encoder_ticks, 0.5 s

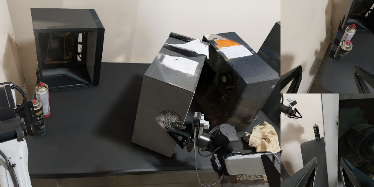R joints 9 72 11 62 -53 6, 260 -134 187, 48 88 1, 88 -47 -9, 43. L joints 21 50 57 -44 1 0, 261 407 265, 76 27 -59, 34 -94 0, 91. Camera -258 158 862, 71 -19 -68, -12 -98 15
2153,2865,2172,2749,1451,2112,43,2284,2612,2696,1549,2056,2051,91

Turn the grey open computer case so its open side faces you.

2158,2869,2190,2763,1455,2109,0,2284,2612,2696,1549,2056,2051,92
